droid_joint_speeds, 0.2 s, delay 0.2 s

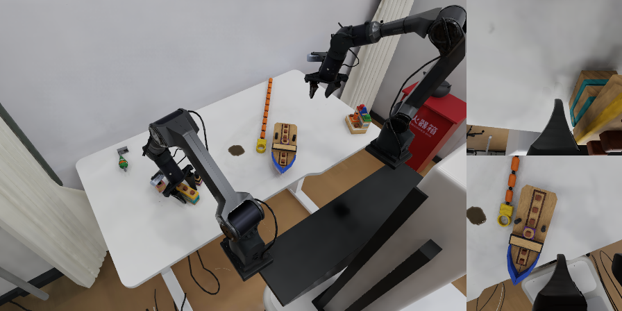R joints 20 82 -50 -1 53 49, 253 -218 276, 11 3 -99, -47 -88 -8, 51. L joints 9 146 -86 -10 60 -10, 309 313 29, -46 -20 -87, 40 -92 -1, 58. Camera -257 508 932, 53 -37 -77, -57 -82 0

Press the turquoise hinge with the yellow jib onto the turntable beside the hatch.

[0.00, 0.00, 0.00, 0.00, 0.00, 0.00, 0.59, 0.01, 0.01, -0.02, -0.01, 0.02, -0.01, 1.00]
